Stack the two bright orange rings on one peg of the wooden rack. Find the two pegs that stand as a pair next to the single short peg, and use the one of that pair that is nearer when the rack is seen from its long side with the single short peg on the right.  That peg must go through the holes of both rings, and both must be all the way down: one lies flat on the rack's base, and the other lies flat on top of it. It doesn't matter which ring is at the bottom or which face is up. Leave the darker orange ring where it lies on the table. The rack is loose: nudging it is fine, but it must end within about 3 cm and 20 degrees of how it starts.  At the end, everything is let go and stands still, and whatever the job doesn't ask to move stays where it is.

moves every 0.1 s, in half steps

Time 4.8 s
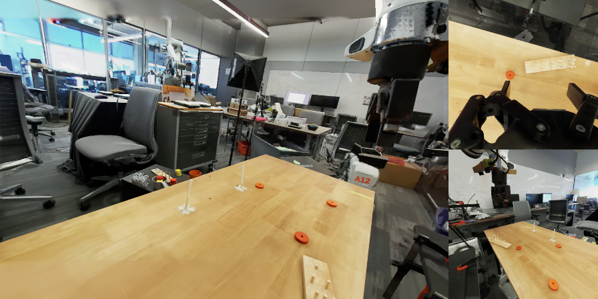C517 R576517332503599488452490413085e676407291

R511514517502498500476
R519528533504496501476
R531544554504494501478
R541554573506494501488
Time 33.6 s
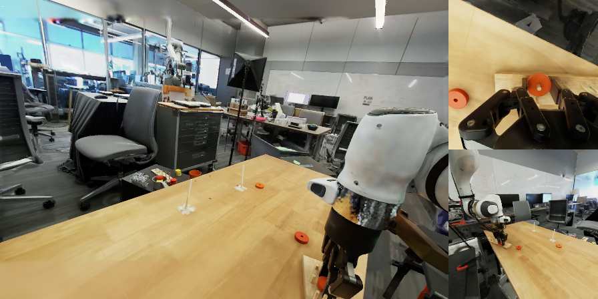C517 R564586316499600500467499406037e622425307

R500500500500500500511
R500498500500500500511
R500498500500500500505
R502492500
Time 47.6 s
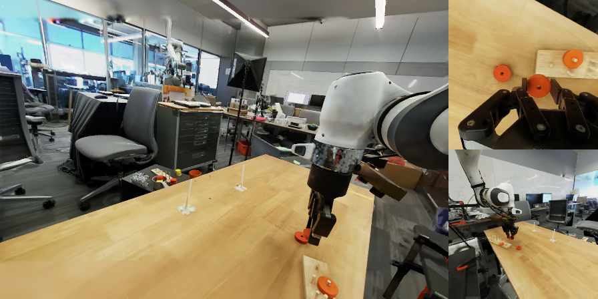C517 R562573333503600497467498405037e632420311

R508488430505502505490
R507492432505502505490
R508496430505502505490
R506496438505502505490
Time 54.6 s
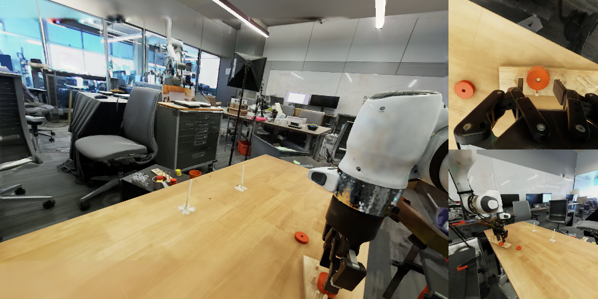C517 R563579316500600501467501406048e628421306

R526384494498500498537
R533378491498500498537
R536394488497500497534
R536416488497500497526
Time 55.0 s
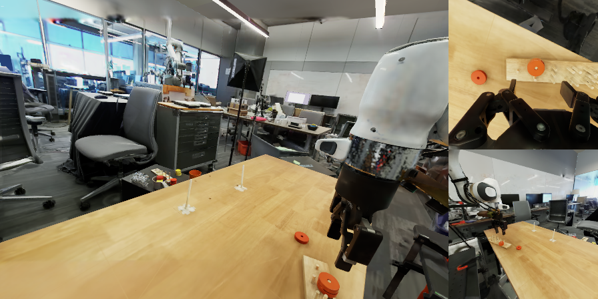C517 R563564317500600502467502406072e640414303

R534446487496500499517
R529472488494498499508
R527488490495498497500
R523494491495498497500
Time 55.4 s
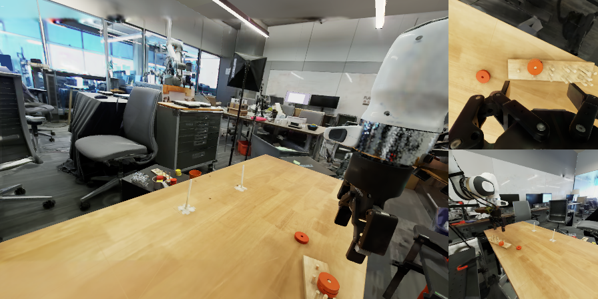C517 R565560316500600502466502406085e646412301

R521494490495498497500
R518492492495496497500
R516492493
R509492496
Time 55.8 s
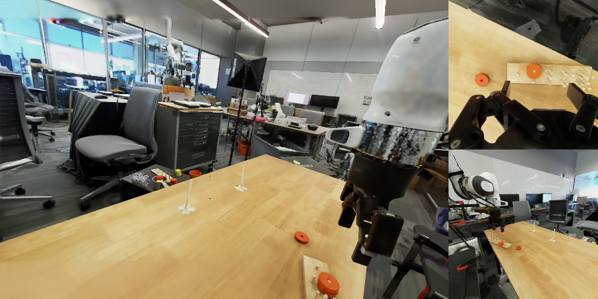C517 R567560316501600500467500406085e647411301

R507494497
R502496498
hold
hold
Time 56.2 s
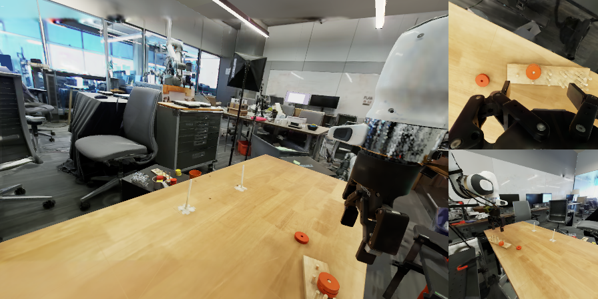C517 R568559315501600500468500405085e648411301

hold
hold
hold
hold
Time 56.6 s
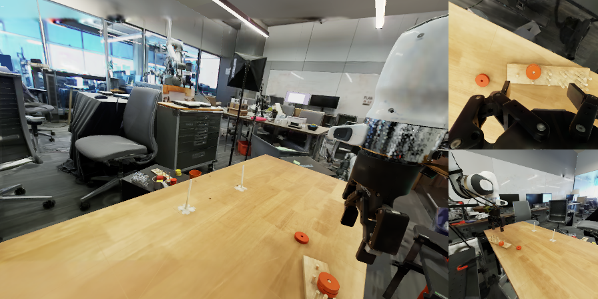C517 R568559315501600500468500405085e648411301

hold
hold
hold
hold
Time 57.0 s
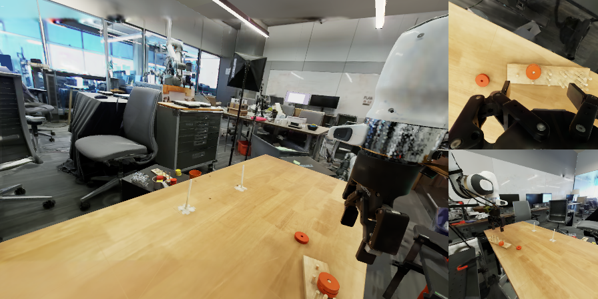C517 R568559315501600500468500405085e648411301

hold
hold
hold
hold
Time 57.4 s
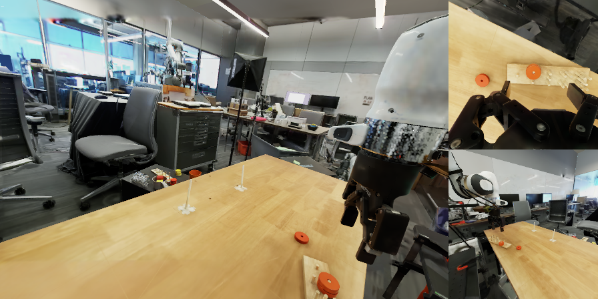C517 R568559315501600500468500405085e648411301

hold
hold
hold
hold
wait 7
done
